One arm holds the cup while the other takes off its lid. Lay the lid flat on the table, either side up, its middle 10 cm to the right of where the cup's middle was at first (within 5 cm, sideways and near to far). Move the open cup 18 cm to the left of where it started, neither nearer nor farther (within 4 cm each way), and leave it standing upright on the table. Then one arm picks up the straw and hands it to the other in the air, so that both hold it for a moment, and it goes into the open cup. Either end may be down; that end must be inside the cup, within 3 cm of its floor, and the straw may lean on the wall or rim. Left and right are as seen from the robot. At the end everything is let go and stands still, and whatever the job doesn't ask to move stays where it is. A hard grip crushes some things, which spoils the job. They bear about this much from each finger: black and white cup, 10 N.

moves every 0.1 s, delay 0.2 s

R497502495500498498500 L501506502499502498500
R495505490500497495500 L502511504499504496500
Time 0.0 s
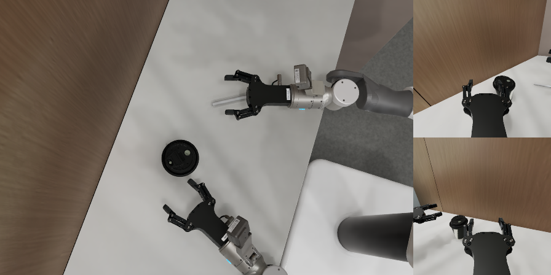C578 R513724321401490499499496600072e659738317 L486726267427495568565526571073e593734167

R490508481501494492500 L503520506497507492500
R486510473501492490500 L505527508496510490500
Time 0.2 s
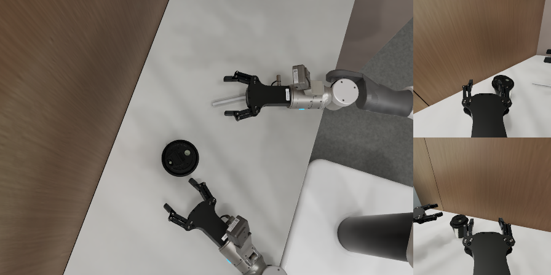C578 R512725320400492498498496600072e658738317 L486728268428497570567525570073e593734166

R484511471501491489500 L505530508496511489500
R484512470501491488500 L504532509495510488500
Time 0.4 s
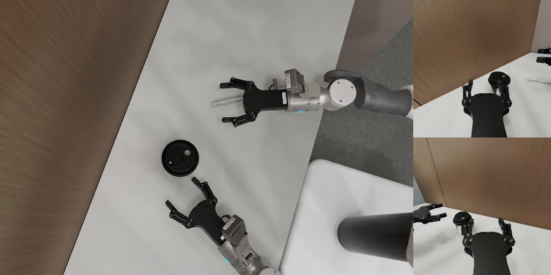C578 R510727316400499493493496600072e656738318 L488733270433504574573522565073e592733166

R490506481501494492500 L501519505496506493500
R490505480501494493500 L501516506497506494500
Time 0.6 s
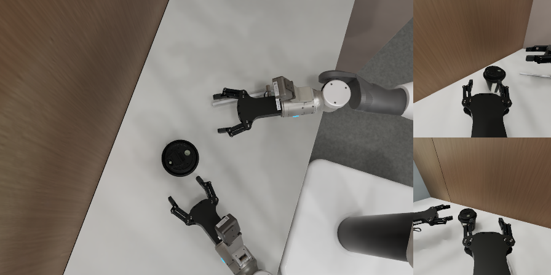C578 R507730310401509487486496599072e652738320 L489739272440512579580517558073e590732166

R488511477501493491500 L502522508497508492500
R489507479501494493500 L501520506497507493500
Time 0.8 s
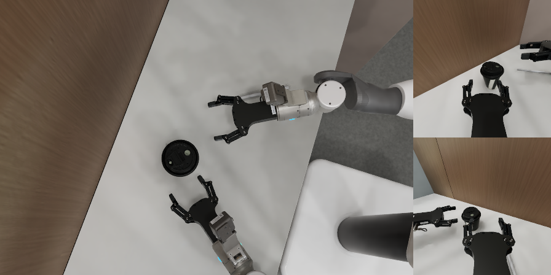C578 R504731306403515483482496598072e648737321 L490743273445517582583514554073e587731166

R491506484501495494500 L500515506498506494500
R493506485500495494500 L500513507498505494500
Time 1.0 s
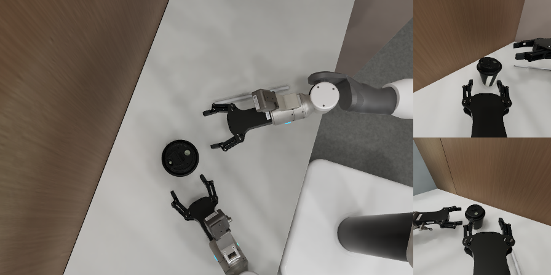C578 R502734302405521478477497597072e644736321 L490748274451522584587510548073e585730167

R494505487500496495500 L499511506498504495500
R495504490500497496500 L499508505499504497500
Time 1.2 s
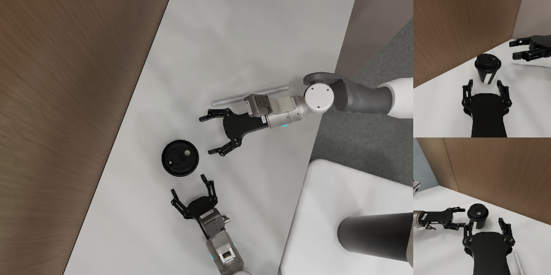C578 R501735299406525475474498596072e641736322 L491751275455525586589507544073e583729168

R496503491500498497500 L499507504499503497500
R497502493500498498500 L499505504
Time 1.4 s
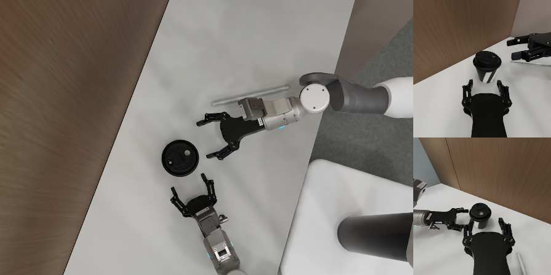C578 R499736296408529473471498596072e638735322 L491754276459528587591505541073e581729169

R497502493500498498500 L499504504500502498500
R497503494500498497500 L500505505500503498500
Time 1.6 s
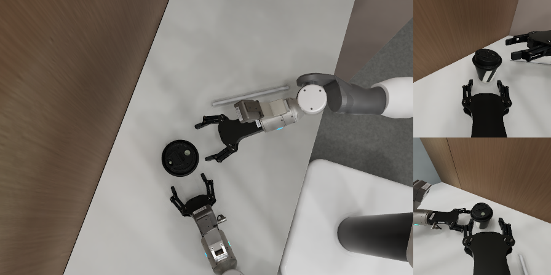C578 R499737295409530472470499595072e637735322 L490755277461529587592503540073e580728170

R497503492500498497500 L498504504499502498500
R497502494 L499504504499502498500
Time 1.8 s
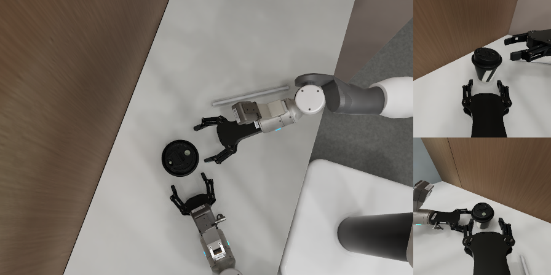C578 R498737294410532471469499595072e635734322 L491757277463530588592502538073e579728171

R498501496 L500501503
R499501498 L500500502
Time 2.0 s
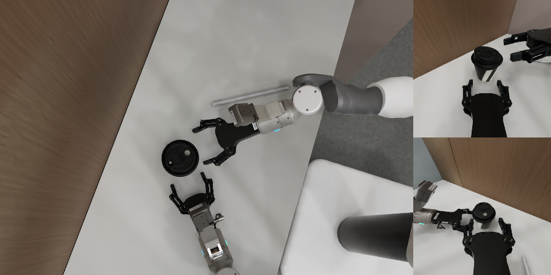C578 R497738293411534470468500595072e634734322 L490758278465531588593501537073e578727172

L500499502
L500499502
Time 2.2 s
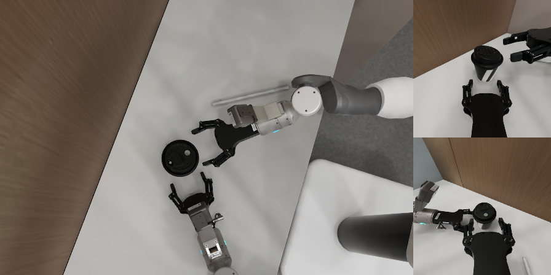C578 R497738293411534470468500595072e634734322 L490758278465532588593500536073e577727172

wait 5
R495502497500499499500 L499502507
R490505494 L497504515
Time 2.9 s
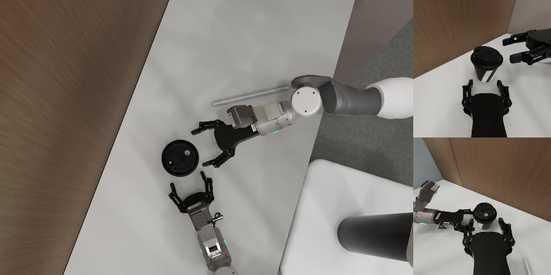C578 R497738292411534470468500595072e633734322 L490758278465532588593500536073e577727173

R487504494 L495504518
R488503495 L494504515
